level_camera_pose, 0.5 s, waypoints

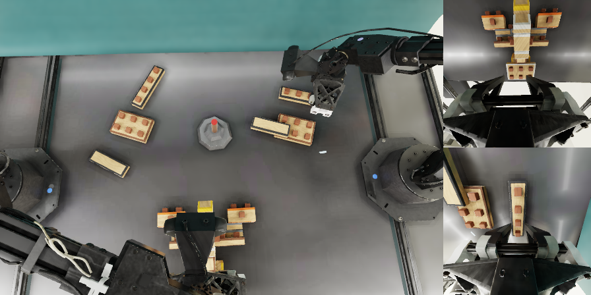R 258 687 350, 0 100 0, 22 0 97, 31. L -35 561 -85, -4 100 1, 100 4 4, 55. Camera 704, 1 96 29, 100 -1 0
R565672337500600500522500597031 L491640229496600501600504504055

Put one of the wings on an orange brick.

R565673337500600499522501597050
